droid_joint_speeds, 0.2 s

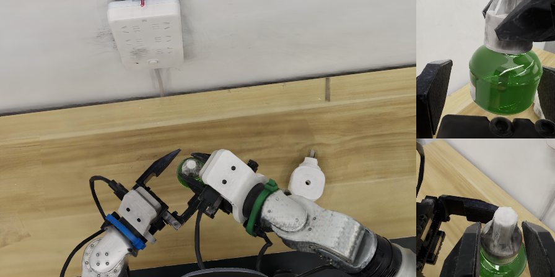R joints -33 -34 30 -39 50 54 -9, 256 25 219, 53 72 -45, 81 -59 -1, 26. L joints -1 20 -16 -7 -13 -12 -27, 259 28 183, 69 -72 -5, -72 -69 -1, 57. Camera 105 13 1043, 23 -1 -97, -6 -100 0

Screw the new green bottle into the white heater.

[0.00, 0.00, 0.00, 0.00, 0.01, -0.01, -0.01, 1.00, -0.01, -0.09, 0.02, 0.23, 0.01, -0.29, -0.08, 0.78]
